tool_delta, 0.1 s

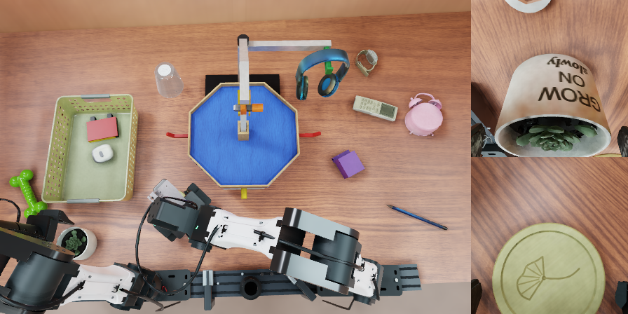R -164 876 155, -41 83 38, 67 -1 74, 93. L -422 831 61, 34 94 -2, 7 0 100, 89. Camera 895, -1 95 32, 100 1 0

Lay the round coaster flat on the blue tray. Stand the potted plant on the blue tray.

R504499506501502500501 L499500512500499499501
